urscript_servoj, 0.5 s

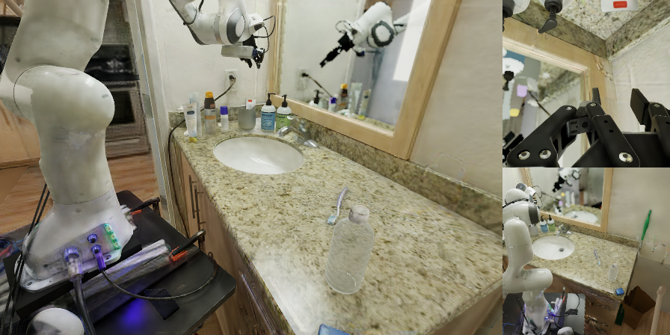R joints 11 24 6 -95 -3 164 3, 799 228 299, 67 21 -71, -25 97 5, 39. Camera -97 -567 382, 67 60 -45, 67 -74 1
servoj([0.1844, 0.4231, 0.1033, -1.6574, -0.0577, 2.8625, 0.0467])
rq_move(143)

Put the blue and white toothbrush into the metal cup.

servoj([0.1308, 0.4402, 0.0893, -1.6365, -0.0627, 2.7572, -0.0184])
rq_move(144)
